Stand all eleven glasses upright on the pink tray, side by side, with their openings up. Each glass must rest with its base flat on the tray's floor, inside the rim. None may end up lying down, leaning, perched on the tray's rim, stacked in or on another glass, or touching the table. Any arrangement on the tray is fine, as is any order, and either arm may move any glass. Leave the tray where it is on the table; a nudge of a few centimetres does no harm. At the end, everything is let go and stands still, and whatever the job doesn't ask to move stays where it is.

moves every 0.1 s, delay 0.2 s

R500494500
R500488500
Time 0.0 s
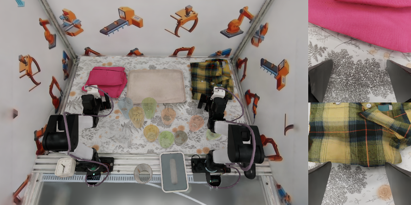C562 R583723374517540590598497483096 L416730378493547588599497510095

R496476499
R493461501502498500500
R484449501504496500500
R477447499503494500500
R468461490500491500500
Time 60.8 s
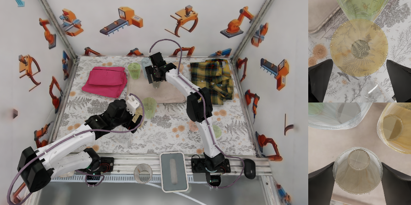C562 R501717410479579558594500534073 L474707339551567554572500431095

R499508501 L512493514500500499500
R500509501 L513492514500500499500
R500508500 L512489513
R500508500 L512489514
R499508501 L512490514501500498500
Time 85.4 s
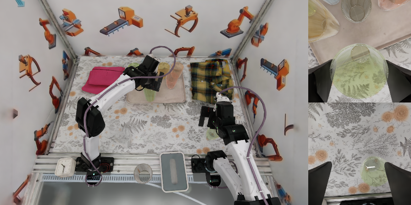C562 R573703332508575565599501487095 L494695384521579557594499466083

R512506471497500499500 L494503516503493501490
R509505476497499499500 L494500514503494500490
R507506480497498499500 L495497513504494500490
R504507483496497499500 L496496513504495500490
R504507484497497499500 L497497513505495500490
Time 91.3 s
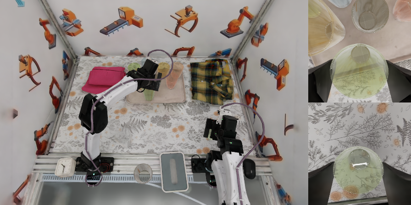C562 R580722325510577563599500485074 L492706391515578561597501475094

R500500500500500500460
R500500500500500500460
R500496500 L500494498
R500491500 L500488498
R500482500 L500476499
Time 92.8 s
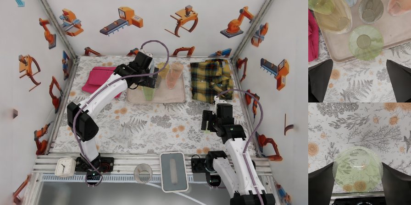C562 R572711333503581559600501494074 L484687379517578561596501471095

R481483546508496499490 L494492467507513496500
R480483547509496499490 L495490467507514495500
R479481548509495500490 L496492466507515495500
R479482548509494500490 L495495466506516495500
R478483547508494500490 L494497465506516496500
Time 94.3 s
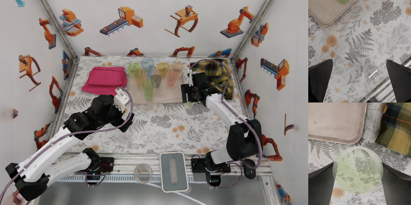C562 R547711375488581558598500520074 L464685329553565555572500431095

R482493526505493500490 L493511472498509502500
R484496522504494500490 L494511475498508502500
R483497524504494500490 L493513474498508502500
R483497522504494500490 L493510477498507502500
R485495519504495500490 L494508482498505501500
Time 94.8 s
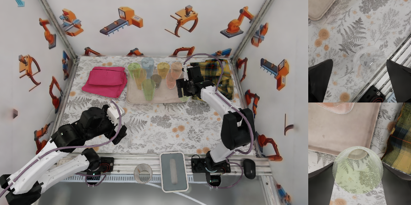C562 R542712383484580557597501526074 L460687318559564549564500423095

R486495517505495500490 L496509486498503502500
R488496516505496500490 L497511489498503502500
R489498514504496500490 L497510490498502502500
R489498514504496499490 L496508493
R489498515504496500490 L497508493
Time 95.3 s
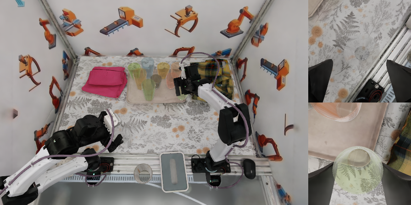C562 R540714386483580557596501528074 L458688311563563545558500419095

R489497515505496500490 L496508494499499501500
R490495514505496500490 L496507496
R491493512505497500490 L497506499
R491493511504497500490 L498504501499498502500
R492493510504497500490 L499504502499498502500
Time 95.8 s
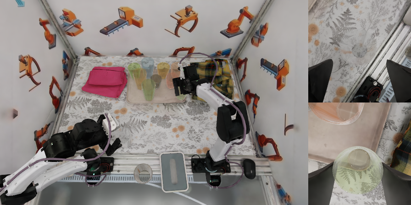C562 R539716387482580557596501529074 L457689308564563544557500418095

R492493510504497500490 L499504503499498502500
R492493510504497500490 L500503503
R493494509504497500490 L500503502
R495496506503498500490 L500503502
R498498502 L500503502
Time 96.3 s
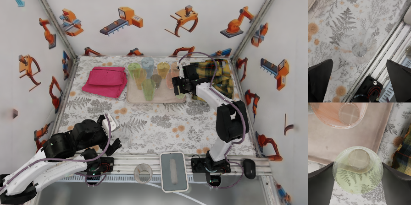C562 R538714389481578559595500531074 L456690308563563545558500418095

L500503501
hold
hold
hold
hold
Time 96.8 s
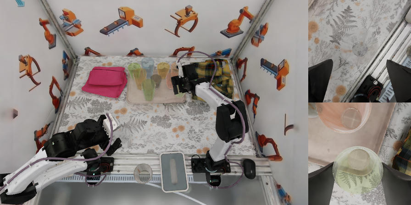C562 R537714390480578560595500532074 L457691309562564544558500418095

R500502500 L500506501499500501500
R500504500 L499513502498500503500
R499508499 L501521502496500505500
R499511498 L503524502495501506500
R500515497 L509523505496502506500
R501518495 L514518508497502504500
R503520493497501499490 L516510510499502501500
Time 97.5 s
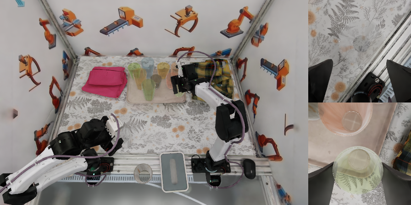C562 R536714391479576561595500532074 L455700309554574541560500420095

R503519493496501498490 L518504511
R503517493497501499490 L518500511502502497500
R503516493497501499490 L517498510502502497500
R504515493 L516498510502502497500
R504515493497501499490 L515498509502502497500
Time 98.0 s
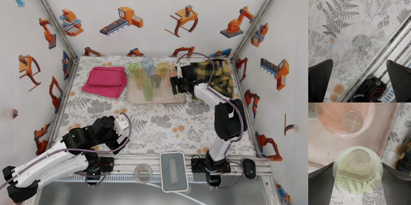C562 R536717391479576561595500532074 L459706312549579537560500420095

R504514492497501499490 L513496507503502496500
R504516492497501499490 L513497507502502496500
R504516492497501499490 L513498507502502497500
R504516492497501499490 L512498506502502497500
R504514492497501499490 L510497505502502497500
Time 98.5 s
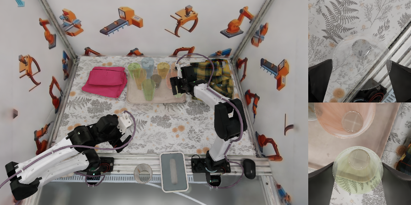C562 R536718391479576561595500532074 L461707314549579537560500420095

R504513492497501499490 L508495503502502496500
R504512492497501499490 L507494503502502496500
R504513492496501498490 L507495502502502496500
R504511493497501499490 L507495502502502497500
R503506496 L506495502502502497500
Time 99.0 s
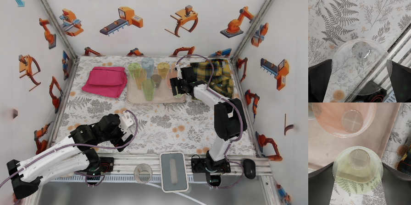C562 R536720391480577561595500532074 L462707314549579537560500420095

R502503497 L504497501501502498500
R501501499 L503497500
L502498499
L501499499
hold
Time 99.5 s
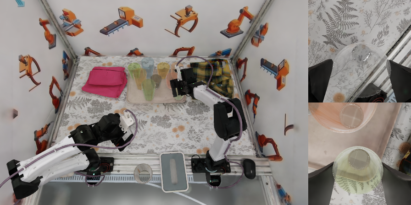C562 R536721390480578560595500532074 L464706315551577538560500420095

hold
hold
hold
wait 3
R501500499499501500523 L500499500500500500460
R501500499499500500523 L500499500500500500460
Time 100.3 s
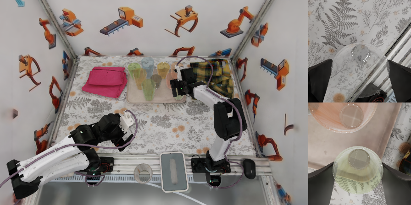C562 R536721390480578560595500532074 L464706315551577537559500419095

R501500499499500500520 L500499500500500500460
L500499500500500500460
L500499500500500500460
hold
hold
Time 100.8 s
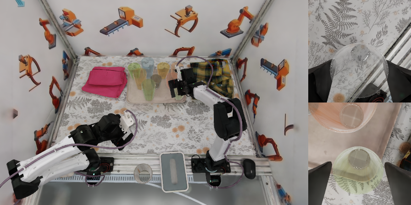C562 R536721390480578560595500532095 L464706315551577537559500419084

R500494499 L500496500
R500488499 L500493500
R502478495501499500500 L500487500
R503467492502498500500 L500481500
R505461481505495501500 L500475502
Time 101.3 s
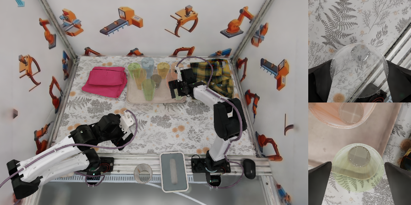C562 R537723387481581556595500532095 L464705315551577537559500419084

R505456472507492502500 L500474502
R504464473507491502500 L498480501
R501477467504489501500 L498483503
R499486462503487500500 L497485506499500502490
R499488455502485500500 L498483509
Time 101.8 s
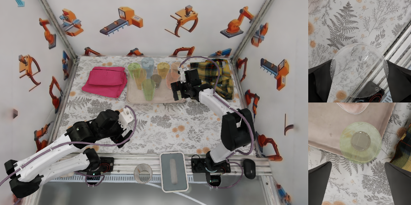C562 R539712379477578559593500536095 L464698316552576538559500419084

R496483454504483501500 L500484513500500501490
R490480456506482502500 L501486515
R488483454505481502500 L501489517
R488485453505480502500 L502491520499501500490
R488486453504480502500 L504493524
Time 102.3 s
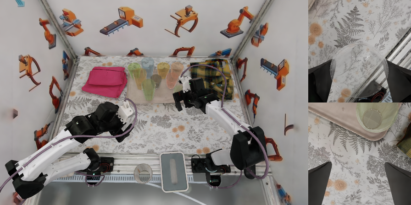C562 R539709359466577555586501552095 L464693323549578539562501421084

R488487453504480502500 L505494526500501499490
R486487453504479502500 L507492529502501498490
R486489452503479502500 L510489533504501496490
R486490454503479502500 L511488535504501496490
R486491454503479502500 L511488537504501496490
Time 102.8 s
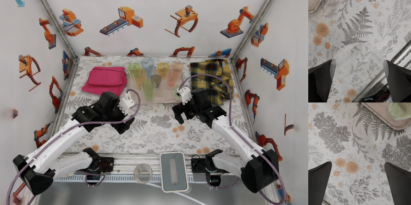C562 R535705343454574549574501568095 L463695332546581537564499423084

R486491453503479502500 L511489538504501496490
R487492455503480502500 L511489536505500496490
R486491456503481502500 L510489537505500496490
R486492455502481502500 L510489538504500497490
R487493458502482502500 L510489538504500497490
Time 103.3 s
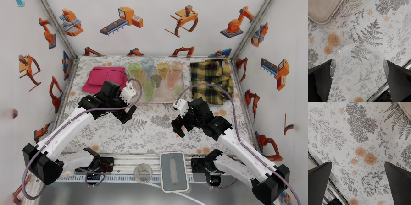C562 R528702324440571537553500585095 L465695346545580538566499425084

R487493459502483503500 L510490538504500497490
R487493459501484503500 L509491537504500497490
R486492460501485503500 L509491536504499497490
R486491461501487503500 L509492537504499497490
R485490463502488503500 L509492537503499497490
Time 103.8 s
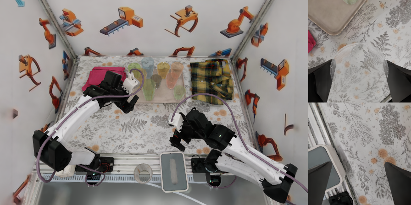C562 R522700308431569521531501595095 L466694357544580540568499426084

R484489464502489504500 L508492538503499497490
R482487467502490505500 L508492538503499497490
R479484468502491506500 L508493537503500498490
R475481469502491507500 L508493536503500498490
R469477470502492510500 L507495535503500498490
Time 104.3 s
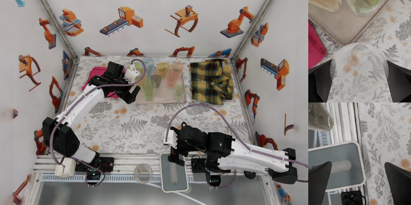C562 R517700290429570505508502600095 L468694370544580542570499428084

R464474472502493511500 L506496532502500498490
R461472472501493512500 L506497531
R468472483501497512500 L506497522
R468471486500498512500 L505501517501500498490
R469472487500498512500 L505503514
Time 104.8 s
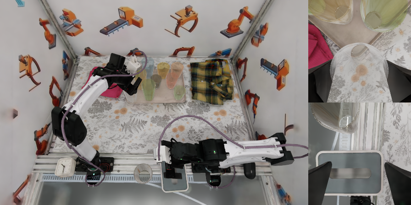C562 R509700277430571493492501600095 L469694382543579544571500430084

R468471484500497512500 L506504516
R470473485500497511500 L506503517
R474475489500498511500 L506501516502500498490
R475475492500499511500 L505500514503500498490
R477476493500499510500 L505499514503500498490
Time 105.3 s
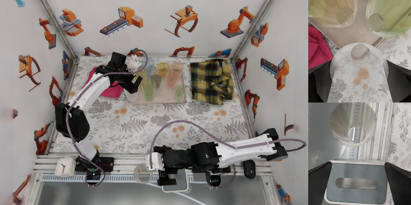C562 R502698271429570490487501599095 L469697384543580542571499430084

R478476494500499510500 L505500513503500498490
R478476494499499510500 L504502512
R479476494499499510500 L504502512
R479476493499498510500 L504502512
R481477493499498510500 L504502511
